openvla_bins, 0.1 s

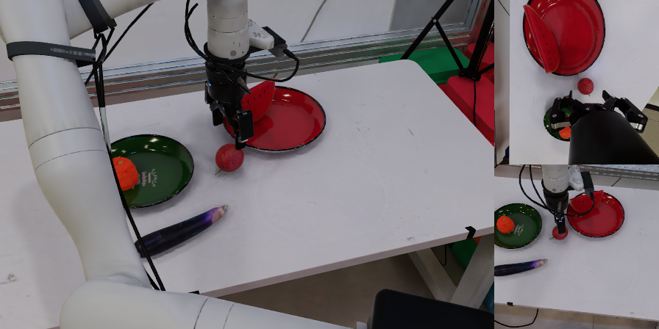R -38 -59 1111, 0 72 69, 53 59 -61, 88. Camera 813, 0 -73 -69

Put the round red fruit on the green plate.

128 134 134 128 128 128 255
